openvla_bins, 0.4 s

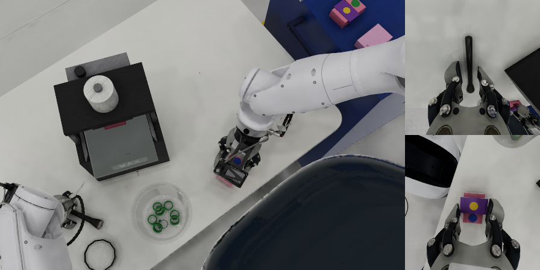R 69 81 1039, -26 68 68, -86 -49 17, 56. L -317 182 1032, 2 12 99, 41 -91 10, 31. Camera 1052, 0 -31 -95

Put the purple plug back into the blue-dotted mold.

130 127 133 129 130 129 87 138 122 90 145 137 126 70
